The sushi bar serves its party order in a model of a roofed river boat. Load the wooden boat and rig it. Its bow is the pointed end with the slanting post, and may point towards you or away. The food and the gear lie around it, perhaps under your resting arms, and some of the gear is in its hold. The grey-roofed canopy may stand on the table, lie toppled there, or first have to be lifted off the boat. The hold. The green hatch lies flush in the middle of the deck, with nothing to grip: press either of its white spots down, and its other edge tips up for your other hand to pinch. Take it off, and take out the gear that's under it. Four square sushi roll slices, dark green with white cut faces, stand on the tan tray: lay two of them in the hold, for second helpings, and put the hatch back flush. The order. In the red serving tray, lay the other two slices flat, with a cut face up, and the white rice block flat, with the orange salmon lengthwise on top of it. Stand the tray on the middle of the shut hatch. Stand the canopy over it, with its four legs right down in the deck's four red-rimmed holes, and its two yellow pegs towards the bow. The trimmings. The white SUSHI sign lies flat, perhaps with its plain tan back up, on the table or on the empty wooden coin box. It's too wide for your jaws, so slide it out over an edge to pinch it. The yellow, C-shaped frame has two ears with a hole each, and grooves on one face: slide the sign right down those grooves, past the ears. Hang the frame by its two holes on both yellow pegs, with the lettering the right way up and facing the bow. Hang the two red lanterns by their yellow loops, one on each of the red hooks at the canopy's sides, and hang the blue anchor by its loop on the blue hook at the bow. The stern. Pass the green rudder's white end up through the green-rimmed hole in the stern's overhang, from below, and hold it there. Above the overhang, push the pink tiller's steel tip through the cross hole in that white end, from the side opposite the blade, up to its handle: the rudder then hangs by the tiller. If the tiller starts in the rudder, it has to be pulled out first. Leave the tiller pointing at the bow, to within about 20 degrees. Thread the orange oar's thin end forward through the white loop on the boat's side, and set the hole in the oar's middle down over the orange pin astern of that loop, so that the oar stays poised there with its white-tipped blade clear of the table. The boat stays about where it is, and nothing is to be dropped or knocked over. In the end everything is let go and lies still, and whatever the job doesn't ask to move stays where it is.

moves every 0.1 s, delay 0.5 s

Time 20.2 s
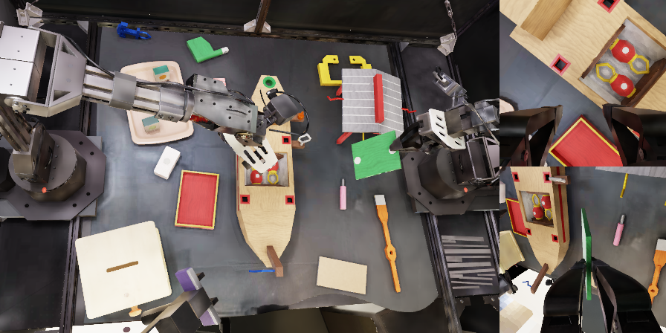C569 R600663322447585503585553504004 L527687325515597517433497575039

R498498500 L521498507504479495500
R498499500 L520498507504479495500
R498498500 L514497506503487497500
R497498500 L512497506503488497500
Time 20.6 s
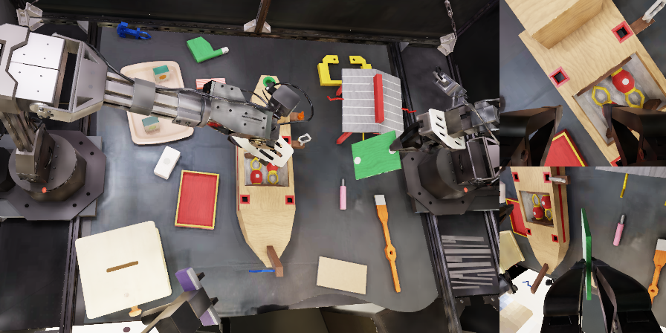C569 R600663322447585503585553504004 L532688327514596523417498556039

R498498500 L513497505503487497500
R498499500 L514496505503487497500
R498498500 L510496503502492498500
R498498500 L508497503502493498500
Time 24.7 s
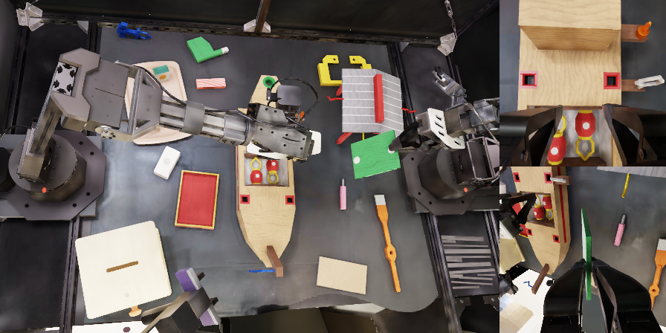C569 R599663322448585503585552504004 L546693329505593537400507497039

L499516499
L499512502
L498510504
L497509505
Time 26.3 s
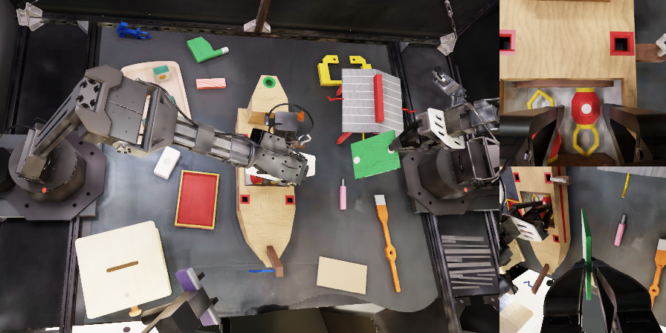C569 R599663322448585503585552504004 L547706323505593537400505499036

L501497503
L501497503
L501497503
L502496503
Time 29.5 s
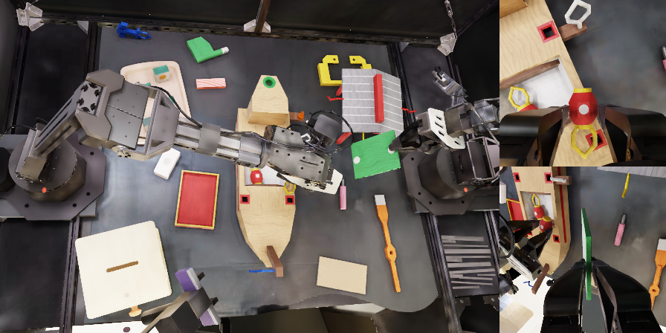C569 R599663322447585503585552504004 L557692313514596526409502542027

L518502473498523497490
L518504474498523496490
L518503473498523496490
L518504473499522495490
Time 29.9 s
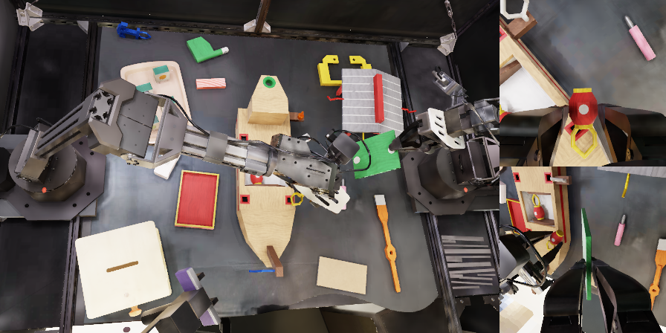C569 R599663322447585503585552504004 L563694306520596519424503565027

L518506473499522495490
L517505474499521495490
L515504477499518495490
L513502480499515495490
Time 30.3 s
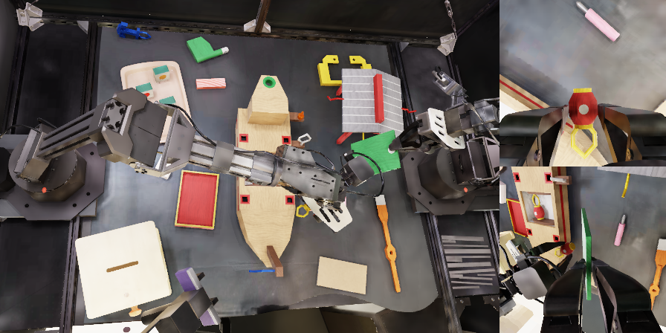C569 R599663322447585503585552504004 L568696299525596512443504582027

L510497487499510496490
L509496489499508496490
L508497489499507496490
L508497489500508496490
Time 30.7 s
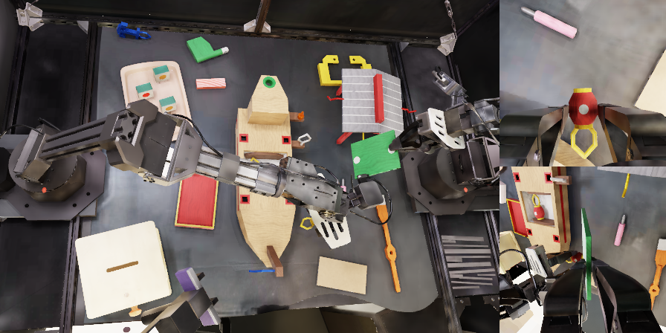C569 R599663322447585503585552504004 L574701291530595504469506595027

L507497488500508496490
L508495489499507496490
L508496489499507496490
L507496491499506497490
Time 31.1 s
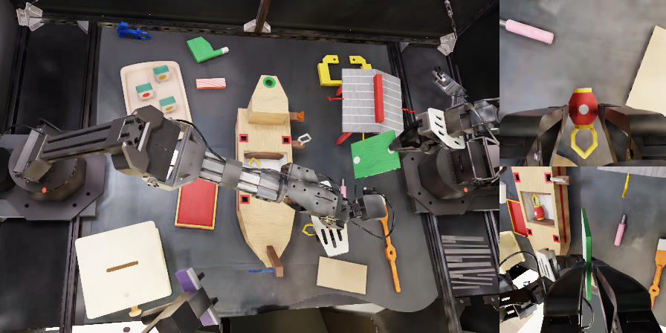C569 R599663322447585503585552504004 L577704288533595500481506598027

L506494492499504497490
L504493494499502498490
L504491495
L504492495
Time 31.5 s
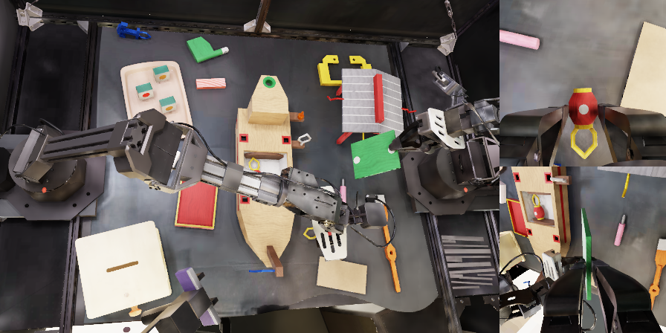C569 R599663322447585503585552504004 L578705285534594498489506599027

L503492496
L503492497
L503492497
L503492496499502498490
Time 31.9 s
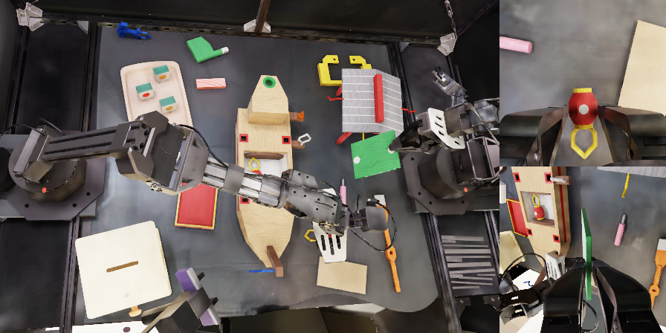C569 R599663322447585503585552504004 L579706284535594497492506600027

L503492496
L503492496
L503491496
L503492496
L503492498
L503493498
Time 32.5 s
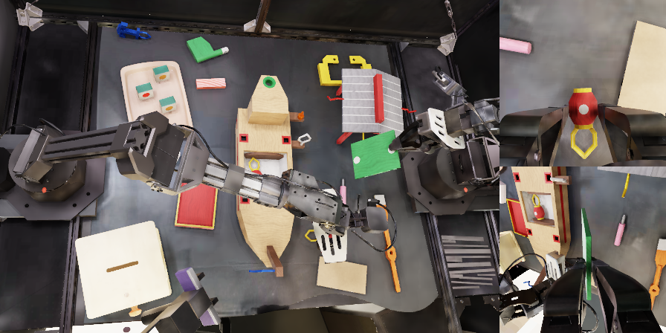C569 R599663322447585503585552504004 L579706284535594497493506600027

L503493498
L502493497
L502494499
L502494498
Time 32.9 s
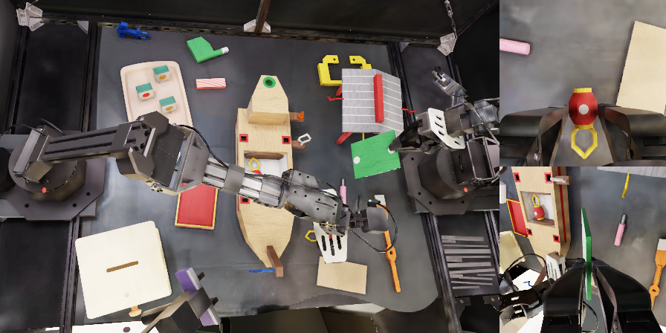C569 R599663322447585503585552504004 L579706284535594496493506600027

L502493498
L501495498
L501494498
L501494497
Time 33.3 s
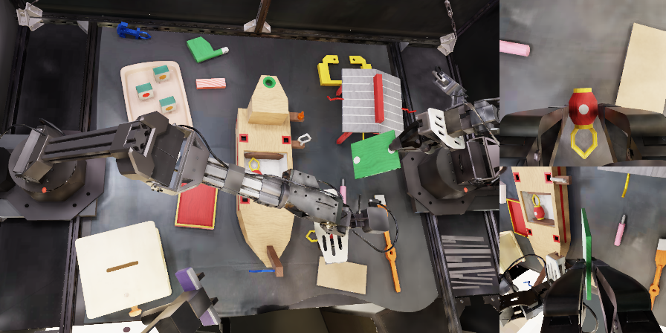C569 R599663322447585503585552504004 L579705283536593496494507600027

L502495499
L501495498
L501495498
L502494499
L501495499
L502502499501501498490
L502509499
L500515498
L498515499
L498514499
L498513500
L498513500
L498513500
L498508500
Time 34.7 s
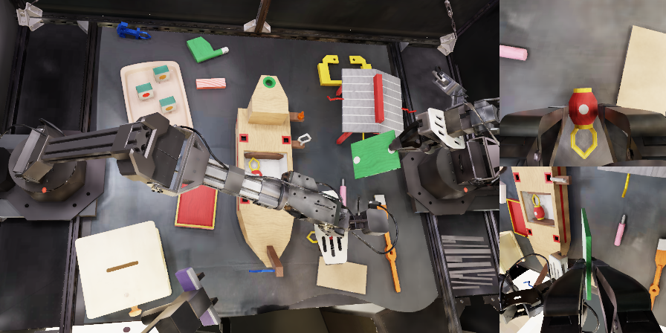C569 R599663322447585503585552504004 L581707283538592496495506600027

L497506500
L497504500
L499501499
L501498500
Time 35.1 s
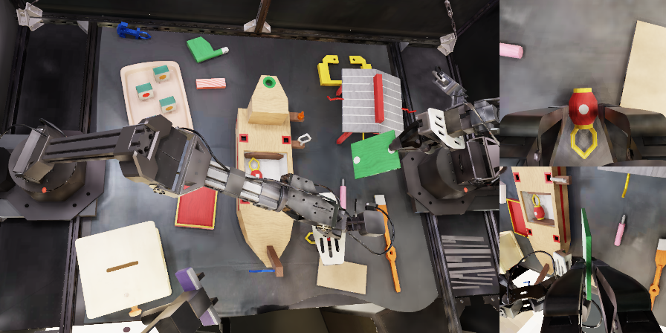C569 R599663322447585503585552504004 L581710283538592496495506600027

L502497500500500499514
L502496499500500499510
L501498500500500499508
L501497500
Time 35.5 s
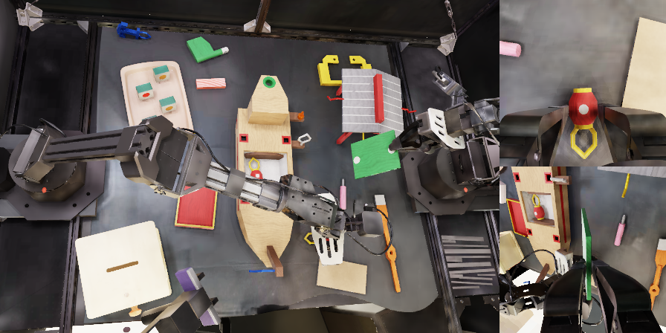C569 R599663322447585503585552504004 L581712283538593496495506600027

L501496499
L501497500
L501497500
L501497500
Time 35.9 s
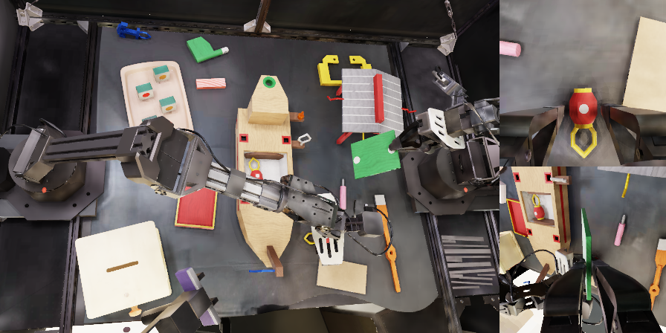C569 R599663322447585503585552504004 L581712283537593497495506600036

L501497500
hold
L501497499
L500497500
hold
L501498500
L501498500
L501498500
L501497500
L501497500
L501498500
hold
L501497499
L501498500
L501497500
L501498501
hold
L500498500
L497490500
L493482501
L491475502
L490468501
L483466511504507501500
L476465520507514504500
L473467527509518505500
L473470532508518506500
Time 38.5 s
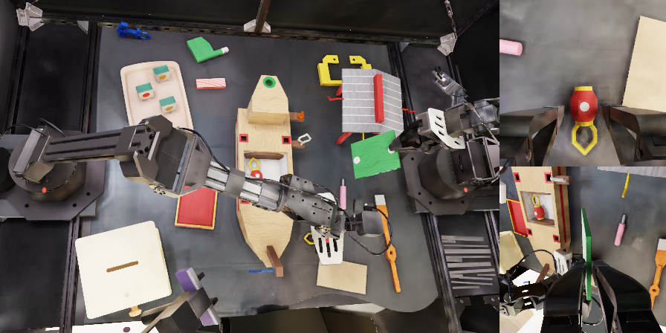C569 R599663322447585503585552504004 L580710283537593497495506600036

L474476533508517506500
L475480532507517506500
L475484529506518507500
L475487528506519507500
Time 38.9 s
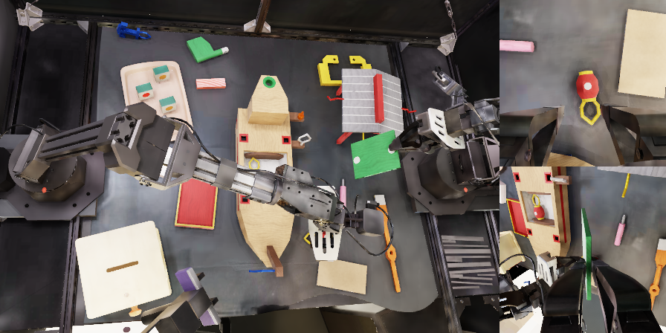C569 R599663322447585503585552504004 L574701286534594498507500600036

L476490528506519507500
L477492527505519507500
L478494525504519507500
L478495524503519508500
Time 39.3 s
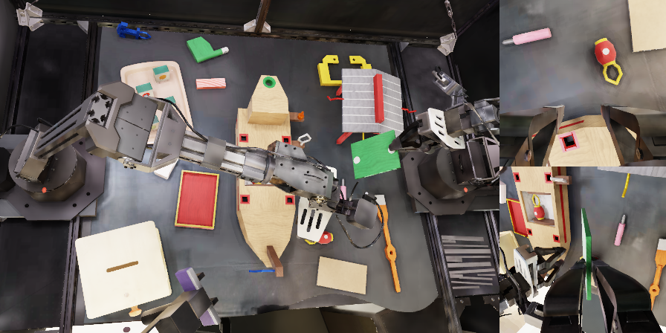C569 R599663322447585503585552504004 L567695295528596500528492596036

L478497523502519508500
L478499523502518508500
L479500522501519508500
L479501522501519508500
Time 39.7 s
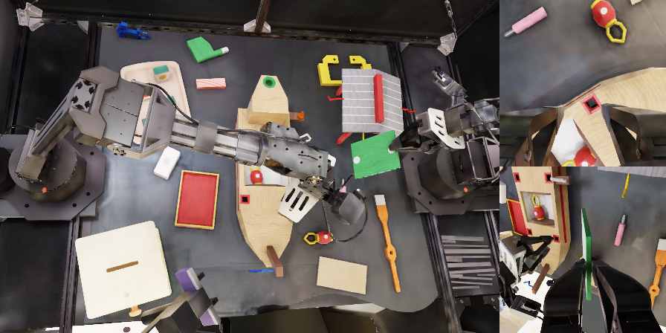C569 R599663322447585503585552504004 L559691304519598502556488582036

L480501520500519508500
L480501520500518508500
L485501513499511505500
L486501511499510505500
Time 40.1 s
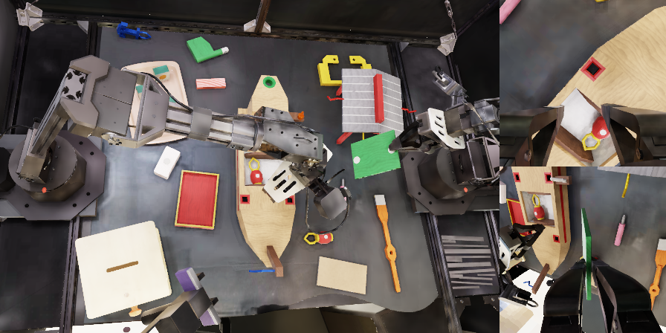C569 R599663322447585503585552504004 L553691311511599502576490564036

L486501511498511505500
L485501511498512505500
L489500509498507503500
L489500507499505503500
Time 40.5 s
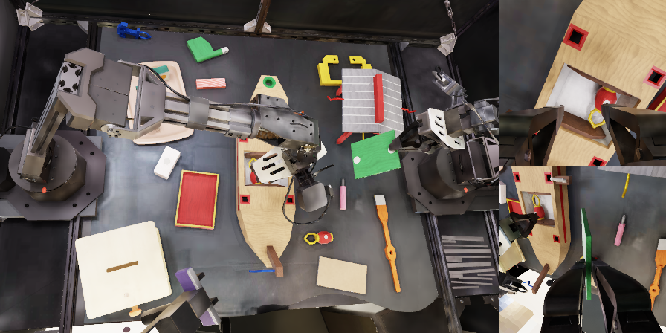C569 R599663322447585503585552504004 L547692317503600501590497544036

L489501506498506504500
L488501507498507504500
L489501508498507504500
L489500508498507504500
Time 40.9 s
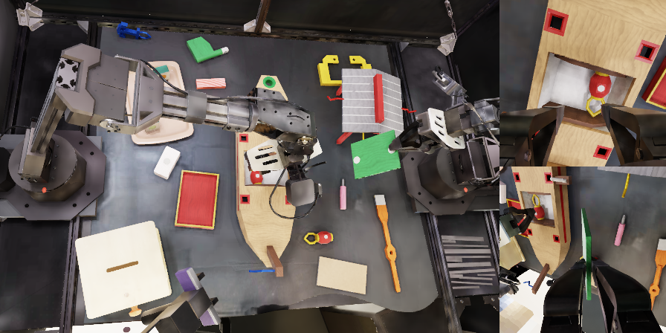C569 R599663322447585503585552504004 L544692320499600501595501530036

L491500505498504503500
L492500503
L494501501
L495500501
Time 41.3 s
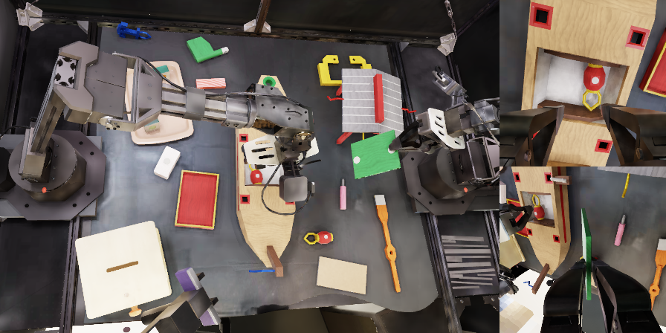C569 R599663322447585503585552504004 L543692321497600500597503523036

L494500501
L495500501
L495499501
L495499501
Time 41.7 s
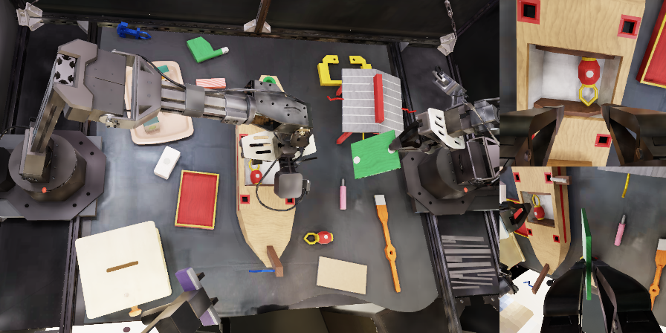C569 R599663322447585503585552504004 L541693323495600499599505516036

L495499501
L494500501
L495500501
L496500501
L497500501
L497500500
L497500501
L497499501
L497500500
